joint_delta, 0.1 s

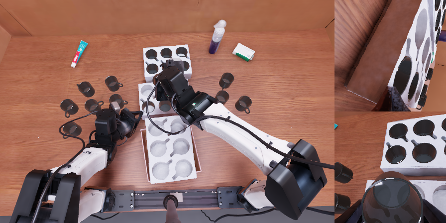R joints 41 98 71 -13 12 31, 393 35 180, 70 31 -64, 18 -95 -26, 50. L joints -8 84 18 29 27 -71, 314 131 67, 65 -54 -53, 40 -35 85, 0. Camera 64 30 795, 33 -1 -94, -2 -100 0

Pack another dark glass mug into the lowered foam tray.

R553678754287549663487 L499499502480496500500
